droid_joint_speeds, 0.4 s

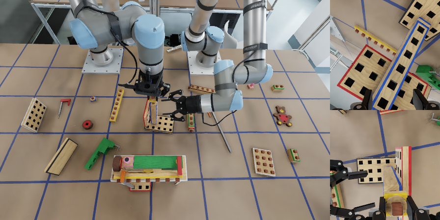R joints 115 -75 83 -100 -90 34, 495 3 264, 0 0 -100, -16 -99 0, 31. L joints -85 -107 -109 -81 30 268, 502 53 196, -15 -89 -44, 86 10 -50, 59. Camera 869 24 809, -50 5 -87, 2 100 4

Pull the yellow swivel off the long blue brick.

[0.00, 0.00, 0.00, 0.00, 0.00, 0.00, 1.00, 0.04, 0.02, 0.03, -0.09, 0.03, -0.66, 0.33]
